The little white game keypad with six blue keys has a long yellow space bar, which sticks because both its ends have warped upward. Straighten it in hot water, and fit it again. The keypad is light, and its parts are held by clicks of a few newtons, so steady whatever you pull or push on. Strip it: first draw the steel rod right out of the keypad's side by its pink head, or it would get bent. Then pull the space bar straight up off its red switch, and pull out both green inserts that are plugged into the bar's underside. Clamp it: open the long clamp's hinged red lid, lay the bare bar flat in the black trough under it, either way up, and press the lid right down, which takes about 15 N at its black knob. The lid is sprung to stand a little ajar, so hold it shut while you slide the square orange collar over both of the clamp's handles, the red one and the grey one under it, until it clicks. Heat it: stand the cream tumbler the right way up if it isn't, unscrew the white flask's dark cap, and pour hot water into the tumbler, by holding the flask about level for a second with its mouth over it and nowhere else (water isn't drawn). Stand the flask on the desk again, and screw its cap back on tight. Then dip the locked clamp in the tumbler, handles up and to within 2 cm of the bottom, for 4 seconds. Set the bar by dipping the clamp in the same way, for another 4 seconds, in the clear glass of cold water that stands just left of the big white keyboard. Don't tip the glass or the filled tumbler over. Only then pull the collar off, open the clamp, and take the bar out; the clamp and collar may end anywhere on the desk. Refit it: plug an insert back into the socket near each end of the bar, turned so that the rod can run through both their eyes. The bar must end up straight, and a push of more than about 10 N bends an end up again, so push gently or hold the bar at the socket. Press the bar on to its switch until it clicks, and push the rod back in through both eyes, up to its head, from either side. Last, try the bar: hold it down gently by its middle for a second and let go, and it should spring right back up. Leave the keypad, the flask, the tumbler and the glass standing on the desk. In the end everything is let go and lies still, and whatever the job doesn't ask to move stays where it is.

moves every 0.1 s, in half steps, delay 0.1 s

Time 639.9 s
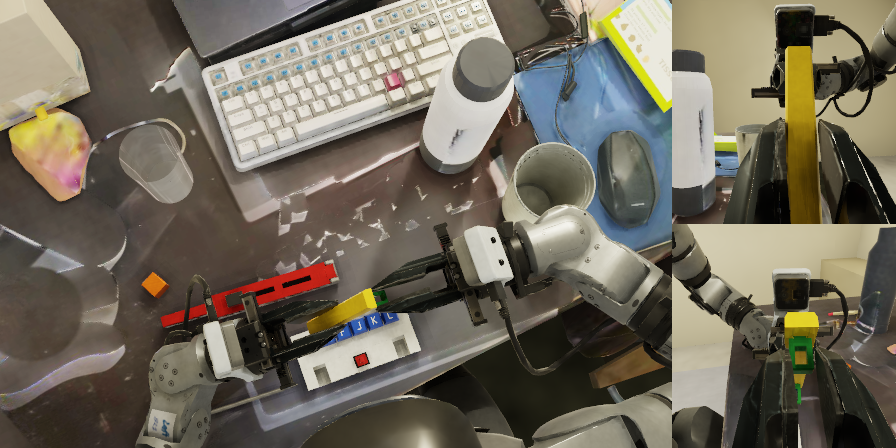C579 R507691267404501473473502596013e586683249 L499699265587460528530499405018e448704210

hold
hold
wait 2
R500500500
R500500500498500499514
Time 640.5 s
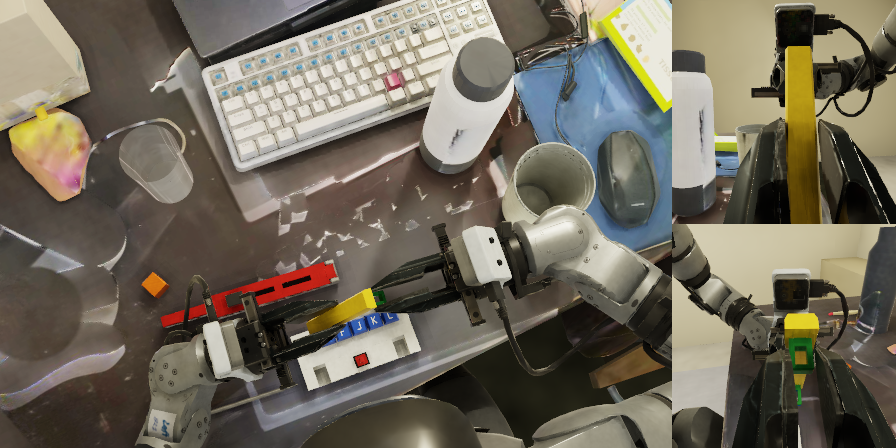C579 R507691267404501473473502596013e586683249 L499699265587460528531499405018e448704210

R500500500500500500514
R502500501500500500511
R503502503
R503504503
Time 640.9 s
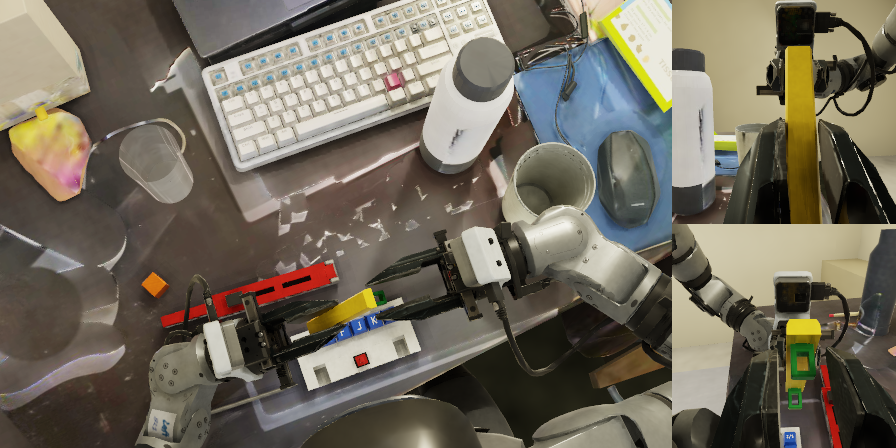C579 R507691267404500472472502596025e585683249 L499699265587460528530499405018e448704210

R503504503
R503504503
R524520509499500496540
R546536515500500494540
R552554515506502479540
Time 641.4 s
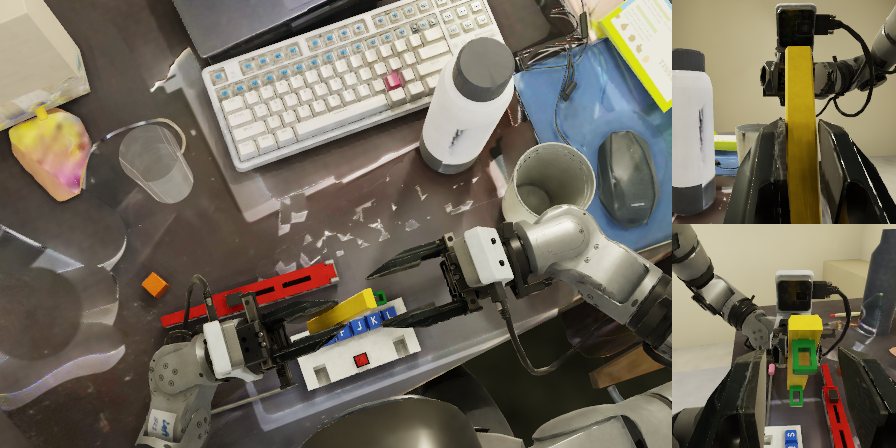C579 R508692267404500472472503596048e586683249 L499699265587460528530499405018e448704210

R545562511512502464521
R536566504515500454509 L504514495496498515490
R532568503515500454500 L509528490491498531490
R531568501515500454500 L515536485488500542490
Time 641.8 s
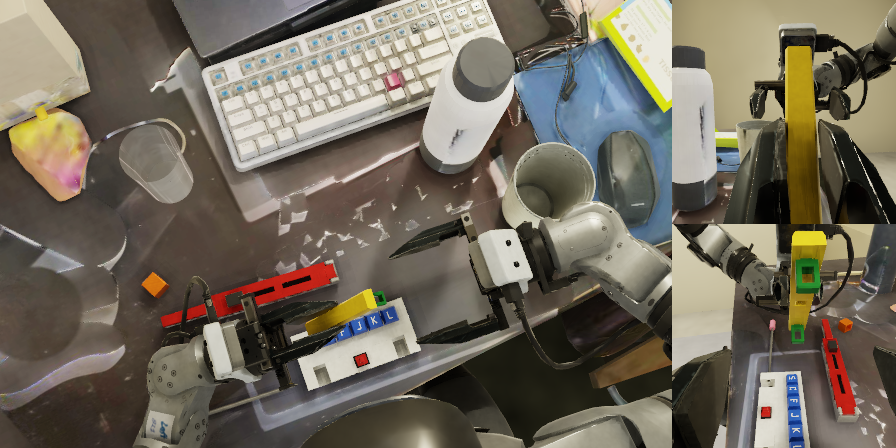C579 R515702268406520472472501596079e588679248 L499700264589465529531500405018e447703209

R532570499514500452500 L517536486486502542490
R534570497512500451500 L517538486486500542490
R534570497512500451500 L517540486486500542490
R532574499514500452500 L517540484485500544490
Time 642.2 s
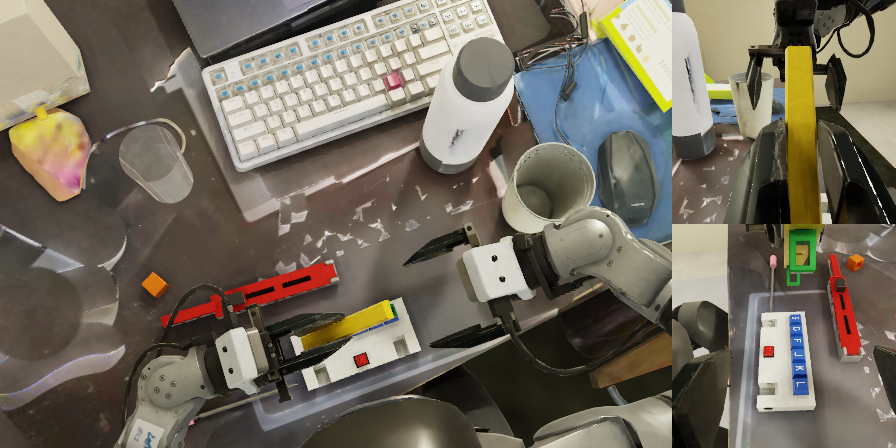C579 R520713268415546474471500596079e589675248 L502707262595491531531501405018e441697207

R530580498514498452500 L515540484485500544490
R521582498509500461500e493526502 L515538485485500544490
R512580495506502473500 L515538485485498544490
R501576496503502484500 L513540485485498544490e491486508
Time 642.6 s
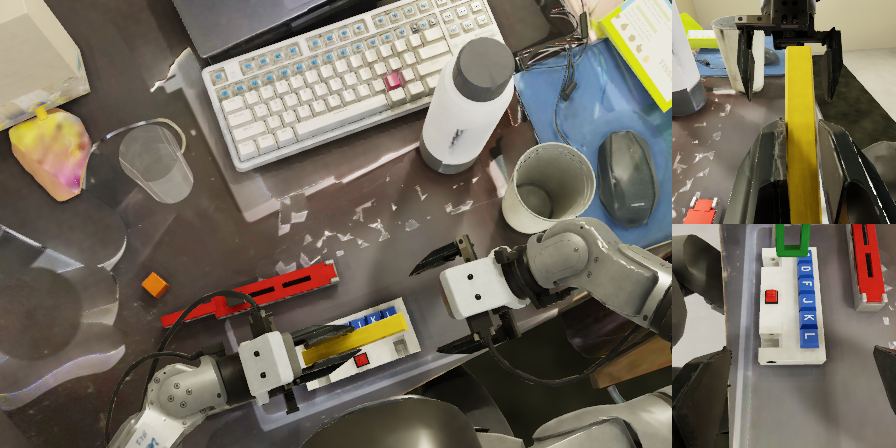C579 R522724267428566477469500595079e588676250 L504713259593519531531501405018e437692207

R499576496501502488500 L511542482483498543490e496494513
R502552499500502492500 L508540486485500544490
R511530499498502493500 L508538488487498546490
R512512501 L507546483485498537490
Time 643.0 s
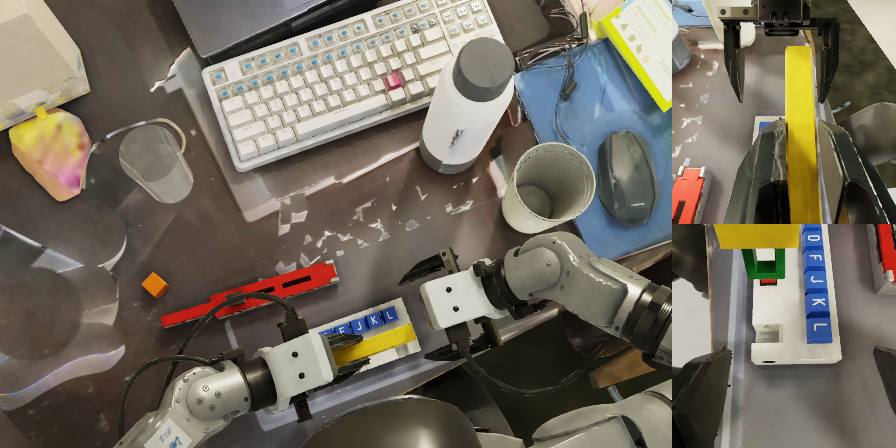C579 R520734266431569478470500595079e585683249 L506719257585544529531502405018e436690210

R508508500 L505548483487498530490
R507506498 L501544488490500522490
R506506500 L500528494496500513490
R506506500 L499522498498500508490
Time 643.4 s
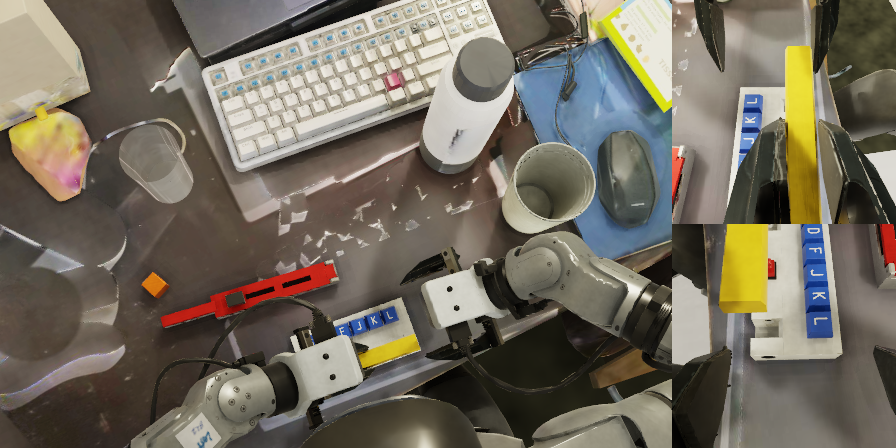C579 R521734266431569478470500595079e585683249 L507726255577559525531501405018e437692215

R506506500 L498518499
R508506500 L499520502
R508506500 L499520502
R506504500 L502518501
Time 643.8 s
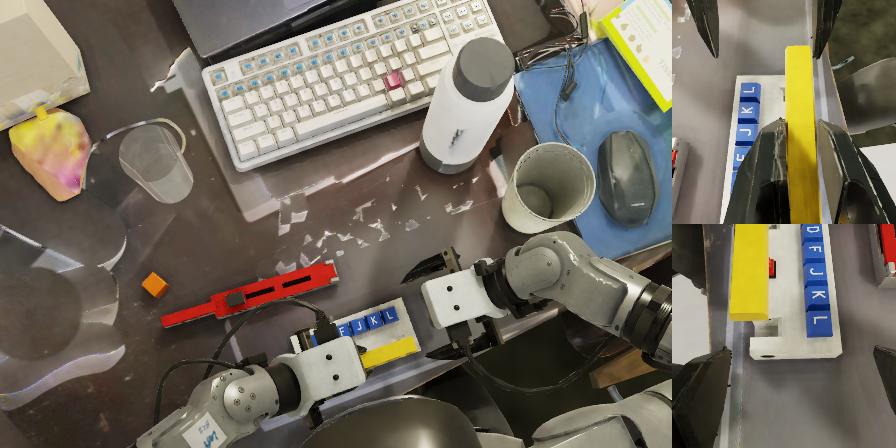C579 R521735266431569478470500595079e585683250 L507729255575561525531501405018e438693215

R504504499 L500518500
R504504499 L502512501
R504504499 L502506501
R504504499 L502502499
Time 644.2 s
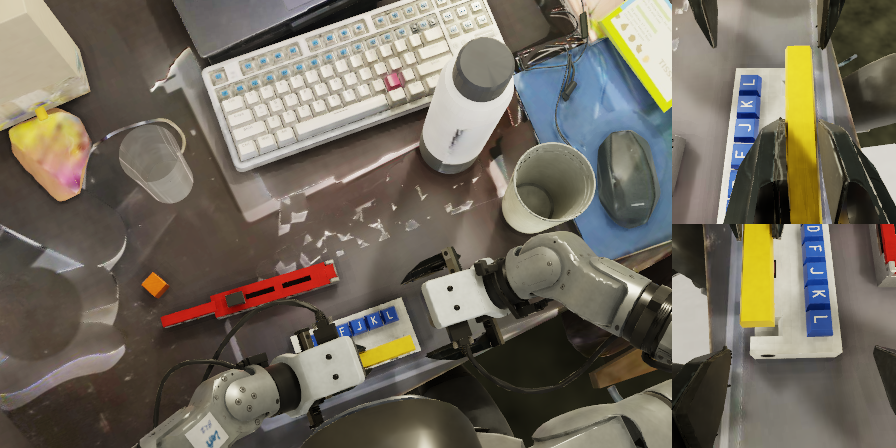C579 R521735266431569478470500595079e585683249 L507732255575561526532502405018e438694215

R504504499
R504504499
R504502499
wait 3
L499502502
L500506506
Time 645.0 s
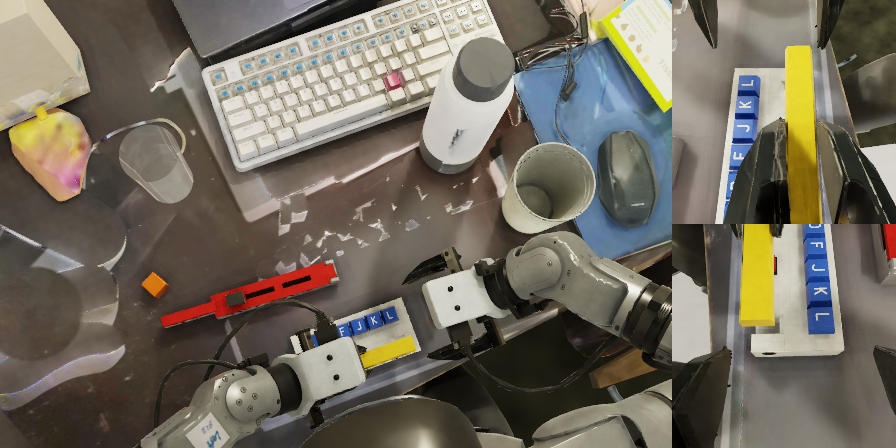C579 R521735266432570478470501595079e585683249 L507732255575561526532501405018e439694215

L499506504
L499502504
hold
hold
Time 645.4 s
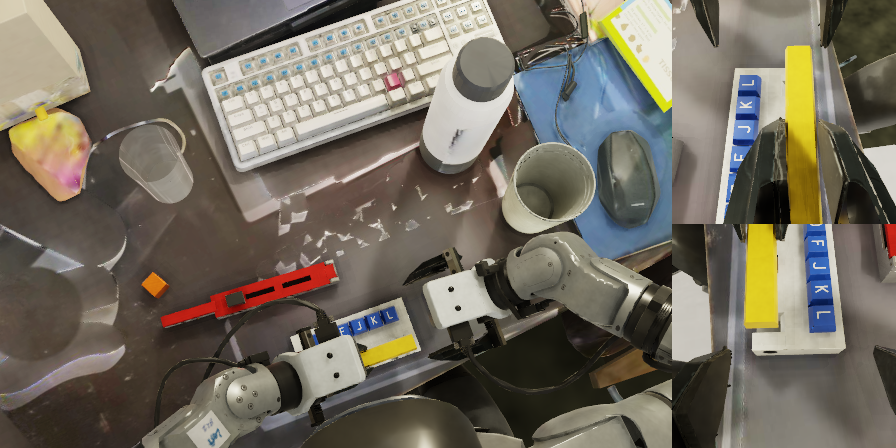C579 R521735266432570478470501595079e585683249 L507733255575561526532501405018e439694215

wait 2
L498504501
L496508501
L496510501
L498510499
L499510498
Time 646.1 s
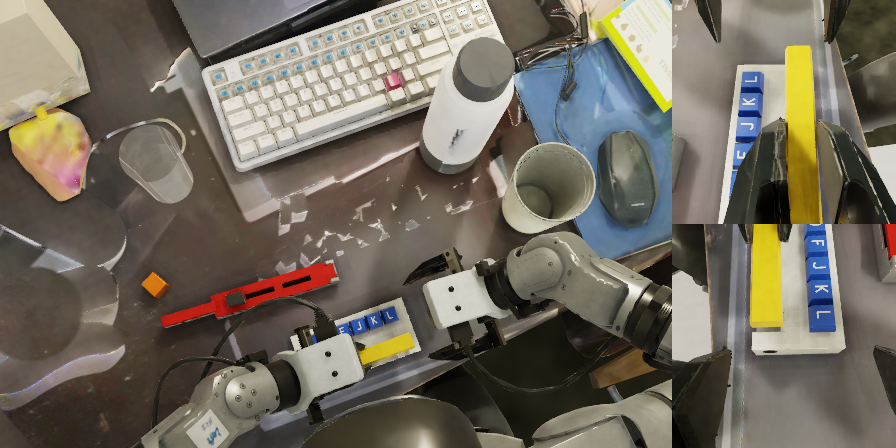C579 R521735266432570478470501596079e585683249 L507734256575561526532502405018e439694215

L501508498
L502510499
L502514499
L503510497
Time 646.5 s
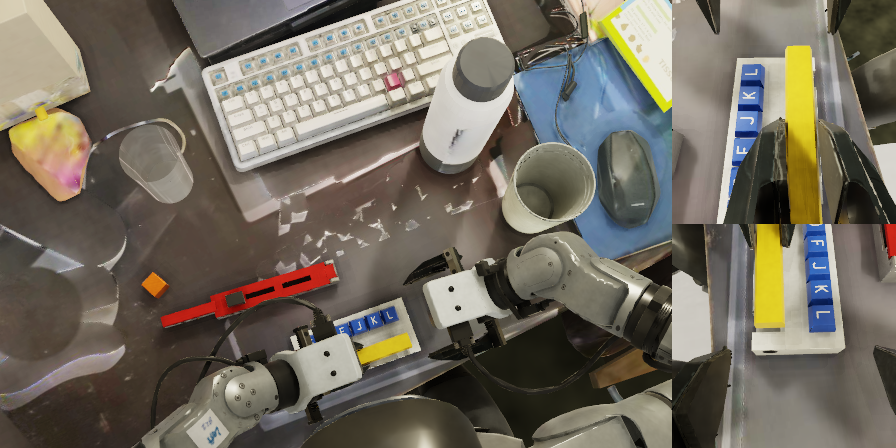C579 R521735266432570478470501595079e585683249 L506735256574561526532502405018e439695215

L503512497
L502514499
L501512498
L499512498
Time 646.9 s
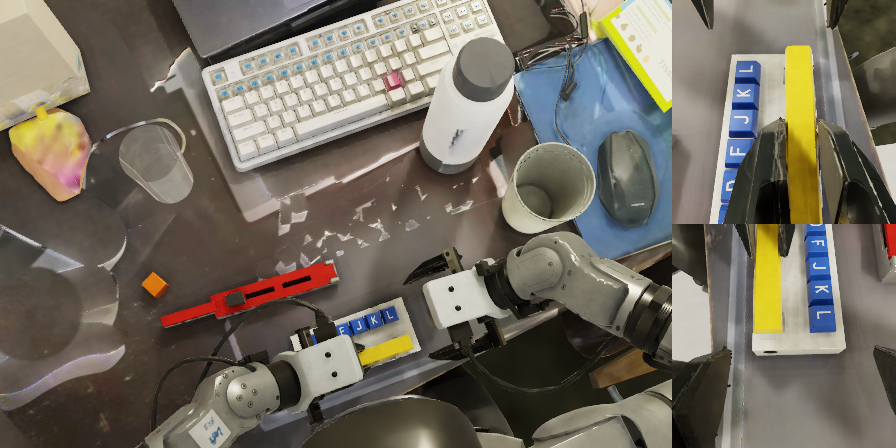C579 R521735266432570478470501595079e585683249 L507737256575561526531501405018e440696214

L497512497497500503490
L497514497
L495514496
L495514496
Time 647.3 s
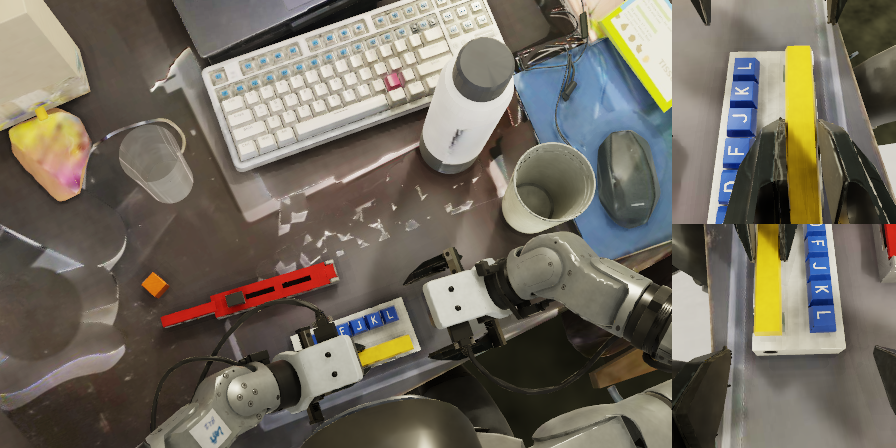C579 R521735266432570478470501595079e585683249 L507738256575561525531501405018e440696214

L497508497
L499506498
L499506496
L499506496
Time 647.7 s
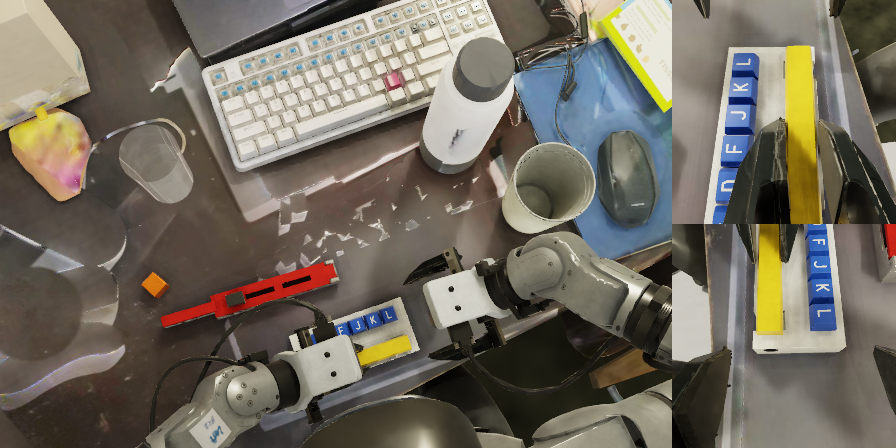C579 R521735266432570478470501595079e585683249 L506739256575561525531502405018e440696214

L499506496
L499506496
L497506495
L499506496
L500500500500500500490
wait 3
L500498500
L500496500
L500496500500500500514
L500498500500500500512
L499496502500500500508
L499496502
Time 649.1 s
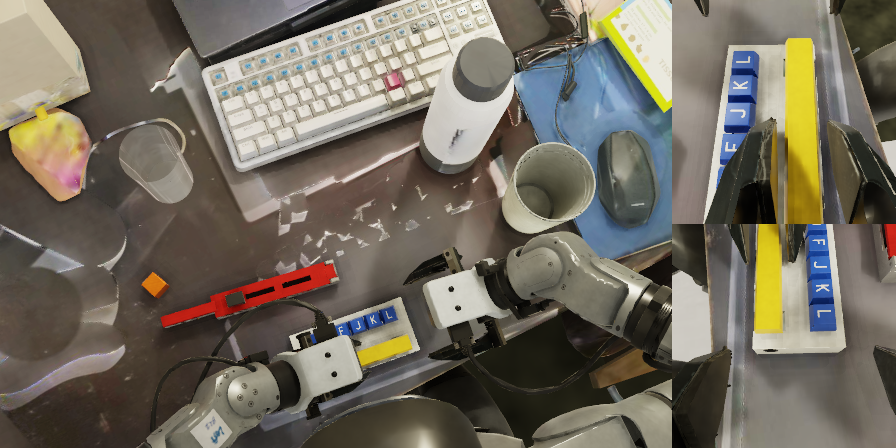C579 R521735266432570478470501595079e585683249 L506739256574562525531502405028e440696214

L499496502
L501494502
L490470499
L480446496
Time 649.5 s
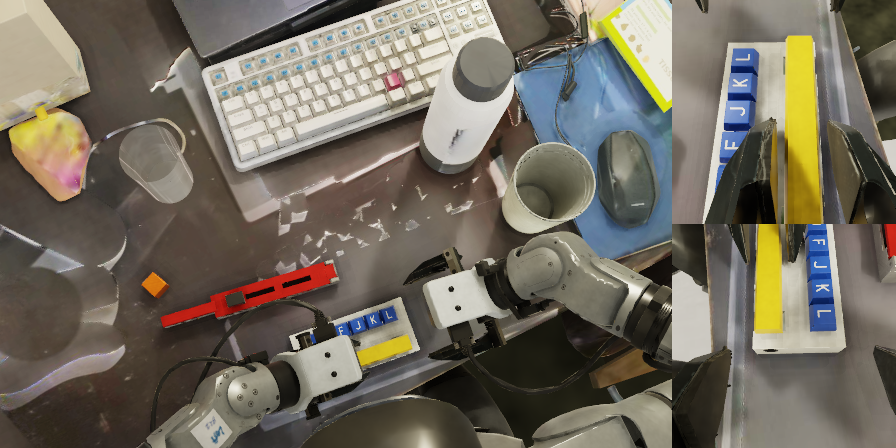C579 R521735266432570478470501595079e585683249 L506739256574563525531501405028e439695214

R494508498499500502500 L456450487501500502500
R488516497498500506500 L441464481499502504500
R487522496498500508500 L435478481501502504500
R487522494498498508500 L437480486501502502500
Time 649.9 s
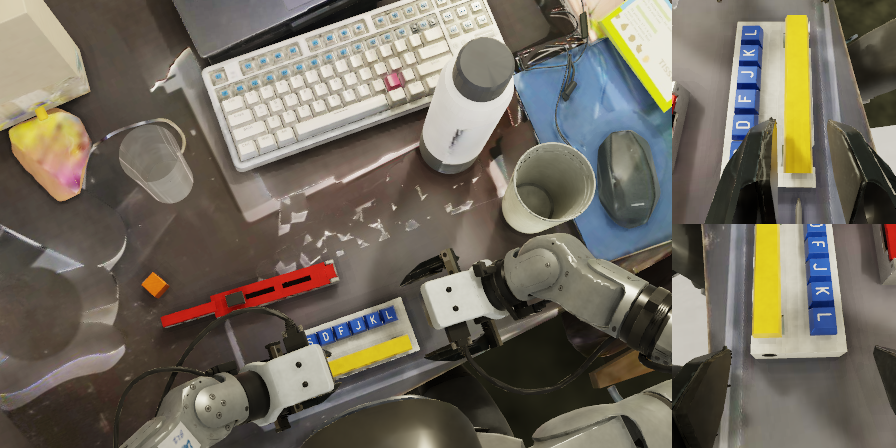C579 R520736266430568478471501596079e585685249 L496734252571566524531501405028e435686210

R487522494498498508500 L434486485501502504500
R485522494497498510500 L427490485500500506500
R485522496497498510500 L427490485502500507500
R485522496497498510500 L425488487503500505500
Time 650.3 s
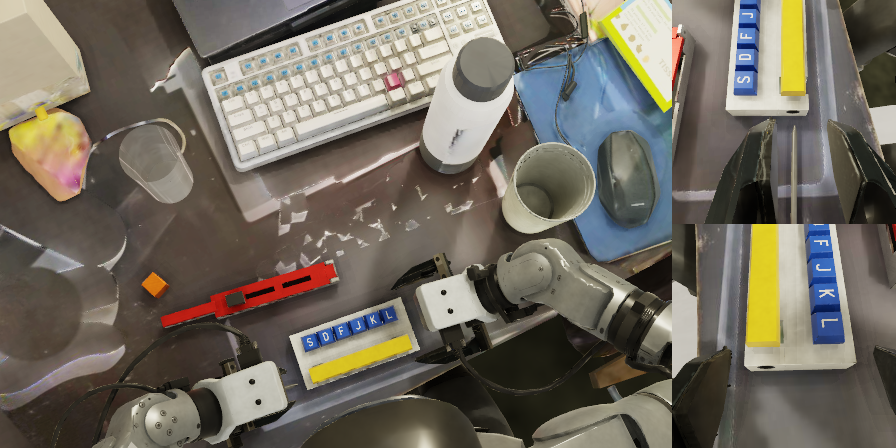C579 R518740265427564477471501596079e583689248 L484733247568570522530500405028e432675205

R485522494498498508500 L425490487502502507500
R490514493 L422492488502502507500
R495508494 L423494486502500507500
R497502497 L423494486500500506500
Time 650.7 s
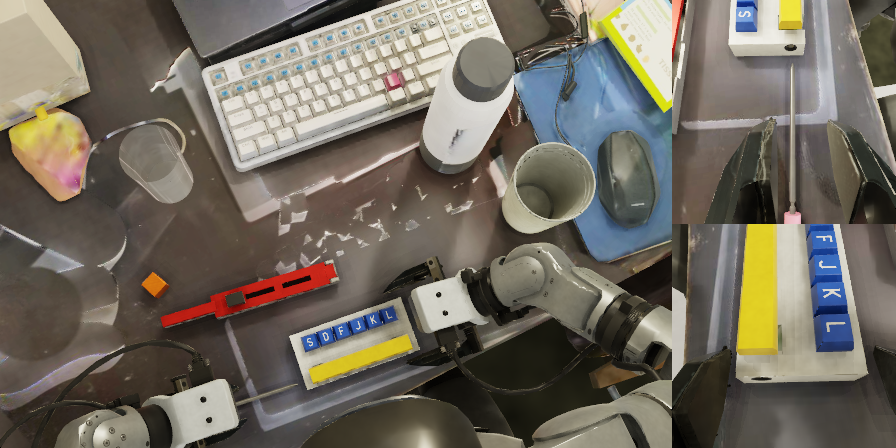C579 R516743265425561476471501596079e581692248 L471733243564574520529501404028e432665203

R496500499 L448494493
R495500496 L456502494501498504500
R495500496 L459506492
R495500496 L455510491
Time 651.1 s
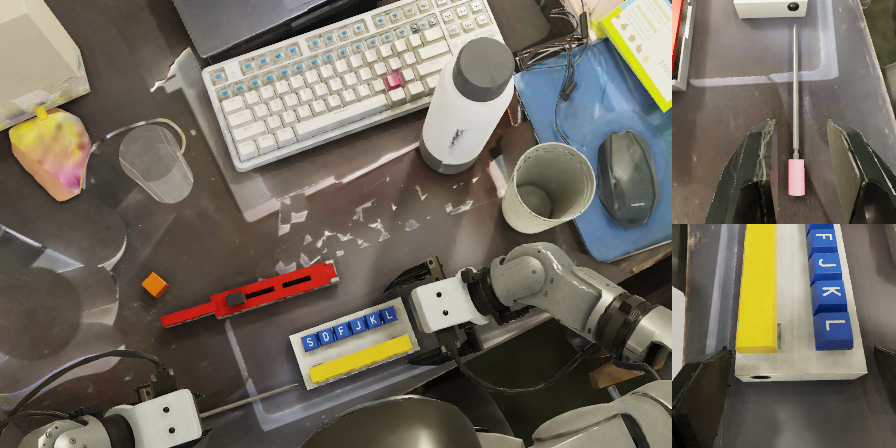C579 R516743265425561476471501596079e581692248 L462733241563575520529501404028e432663203

R495500496 L464506494
R497500497499498502475 L473508494
R497500497499498502475 L476508495
R495500496499498502485 L478510496
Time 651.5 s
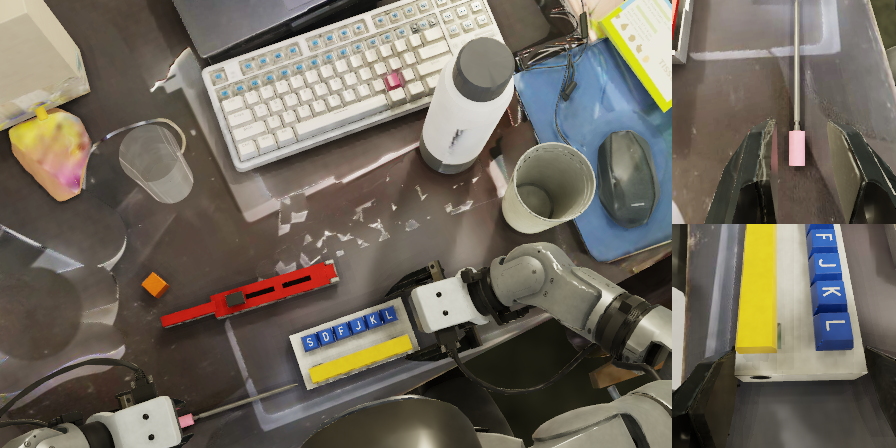C579 R516743265425561476470501596067e581692248 L458734240563575520529501404028e432664203

R495500496499500502491 L478510496
R495500496499500502491 L478508496
R495500496499498502490 L478508496
R495500496 L480506498
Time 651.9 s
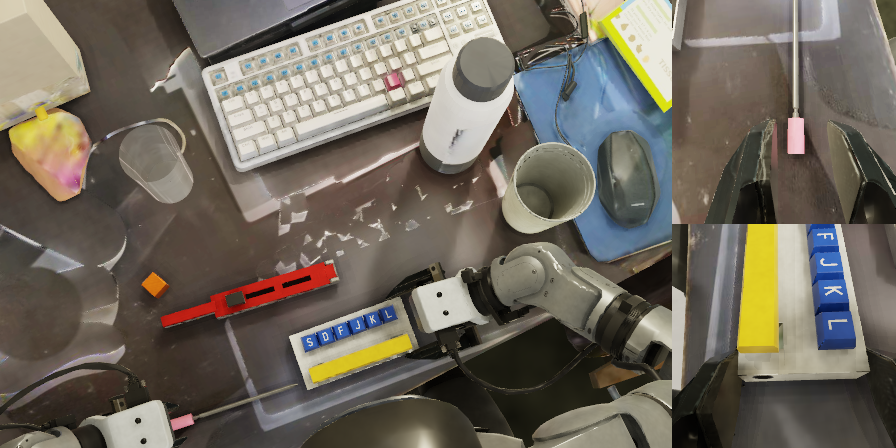C579 R516743265425561476470501595064e581692248 L455736239563575520529501404028e432666202

R495500496 L484504499
R495500496 L487500501
R495500496 L491498502
R495500496 L493498502
